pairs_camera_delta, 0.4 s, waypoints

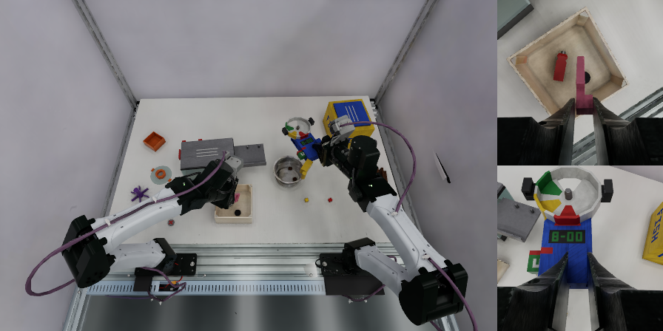R 219 -67 862, -42 -62 66, 90 -38 21, 16. L -60 109 904, 42 1 91, 84 37 -40, 17. Camera 966, -2 -51 -86

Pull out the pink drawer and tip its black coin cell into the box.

R: position x=+0 y=+0 z=+0 grip=-16 | L: position x=-7 y=-78 z=-53 rotation rx=+4.4 ry=+6.8 rz=-40.8 grip=-17
